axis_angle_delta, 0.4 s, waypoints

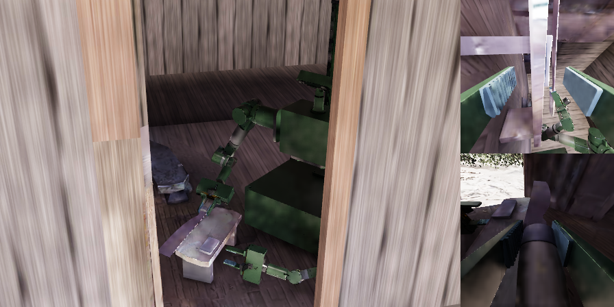R 487 -292 212, 89 22 -39, 28 -95 11, 37. L 574 -82 123, 33 -94 12, -5 11 99, 62. Base. Camera 2021 1122 1512, -69 -57 -44, -64 77 0

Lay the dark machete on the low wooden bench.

right position: 1.0 2.9 -3.2; rotation: -0.46 0.68 0.57 2.6; gripper: 0.0
left position: 0.0 0.0 0.0
base: 0.0 0.0 0.2
